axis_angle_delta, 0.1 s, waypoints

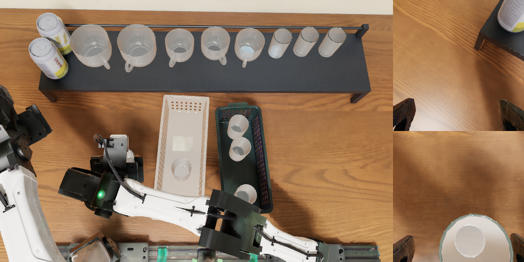R 246 227 76, 65 4 -76, 2 -100 -3, 79. L 290 428 220, 54 33 -77, 52 -85 0, 70. Camera 45 52 928, 31 -2 -95, 0 -100 3

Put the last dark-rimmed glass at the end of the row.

right position: 0.4 -1.1 -2.0; rotation: -0.83 0.42 0.36 2.4; gripper: 3.7
left position: 0.0 0.0 -0.1; rotation: -0.24 0.59 -0.77 0.6; gripper: 7.1
